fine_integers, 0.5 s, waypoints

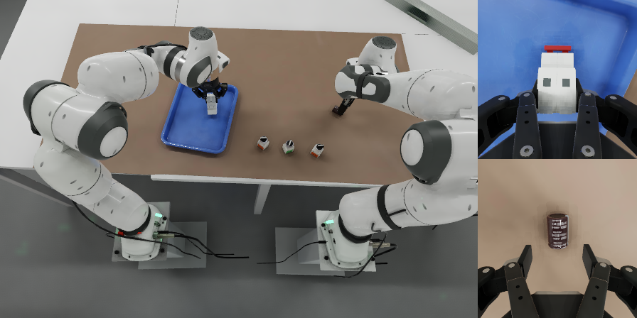R 454 -396 55, 0 0 -100, 82 -57 0, 64. L 466 147 61, 0 0 -100, 7 -100 0, 38. Camera -202 12 1022, 39 1 -92, 4 -100 0
45411,-39593,5478,-27846,-14465,-20,6420,46592,14730,6074,31377,1087,49,3770

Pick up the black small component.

45308,-39578,1897,-27785,-14586,-27,6411,46419,14799,7370,31419,1107,-39,6243
